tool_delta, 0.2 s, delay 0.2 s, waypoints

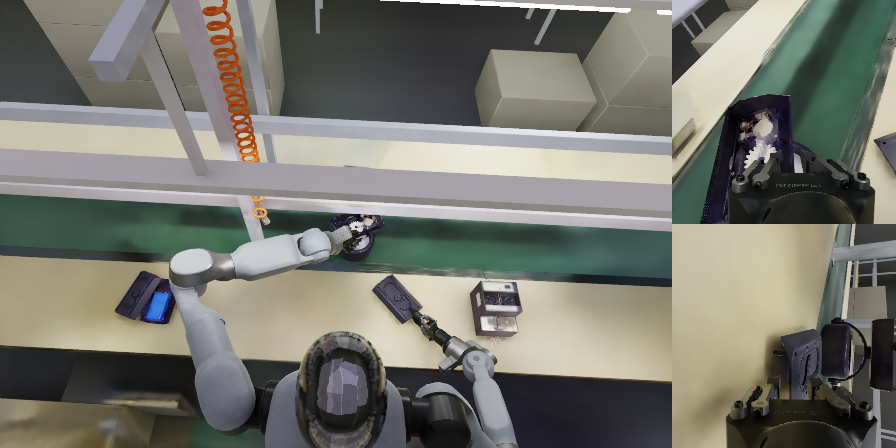R 305 1381 458, -57 38 73, -23 -93 30, 31. L 112 1226 694, 53 67 51, 42 32 -85, 23. Camera 1412, 2 86 52, 100 -2 0

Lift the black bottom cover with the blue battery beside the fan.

R499533514499501499499 L501501521498500499499
